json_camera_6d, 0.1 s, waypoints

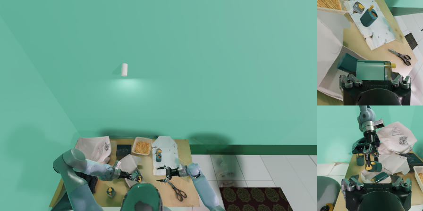R -11 550 1147, -91 27 31, 3 -71 70, 86. L -187 610 1219, 66 46 59, 68 -4 -73, 86. Camera 1427, 2 -70 -72
{"right": {"position": [-0.011, 0.550, 1.147], "rotation": [-0.405, -0.649, -0.644, 0.026, -0.712, 0.701], "gripper": 0.086}, "left": {"position": [-0.187, 0.610, 1.219], "rotation": [0.314, -0.888, 0.337, 0.681, -0.037, -0.732], "gripper": 0.086}}

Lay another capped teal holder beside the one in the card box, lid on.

{"right": {"position": [-0.012, 0.549, 1.147], "rotation": [-0.410, -0.648, -0.642, 0.030, -0.713, 0.700], "gripper": 0.086}, "left": {"position": [-0.198, 0.612, 1.222], "rotation": [0.436, -0.853, 0.287, 0.696, 0.117, -0.709], "gripper": 0.046}}
